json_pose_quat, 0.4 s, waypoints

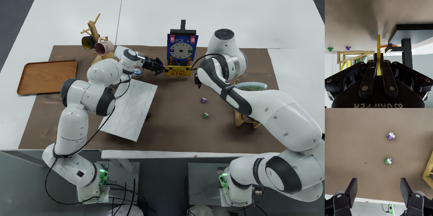R 393 -211 277, 0 0 -100, 12 -99 0, 66. L 636 -10 79, -1 -87 -49, 100 -3 3, 8. Camera -168 -4 1145, 44 1 -90, 2 -100 0
{"right": {"position": [0.393, -0.211, 0.277], "rotation": [0.002, -0.998, -0.061, -0.001], "gripper": 0.066}, "left": {"position": [0.636, -0.010, 0.079], "rotation": [0.362, 0.625, 0.596, -0.351], "gripper": 0.008}}

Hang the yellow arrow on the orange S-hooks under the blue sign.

{"right": {"position": [0.393, -0.212, 0.276], "rotation": [0.001, -0.998, -0.061, -0.001]}, "left": {"position": [0.638, -0.010, 0.087], "rotation": [0.358, 0.624, 0.590, -0.367], "gripper": 0.000}}
